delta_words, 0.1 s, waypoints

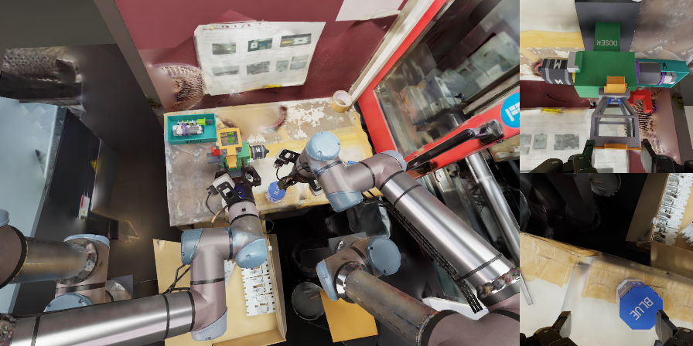R 206 824 266, -1 100 2, -91 0 -42, 88. L -13 718 286, -17 39 90, -98 1 -19, 51. Camera 982, 9 94 34, 100 -10 0

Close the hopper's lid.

R right 1 up 1 L right 1 up 1 near 1 tipnear 1 tipleft 1 close 1
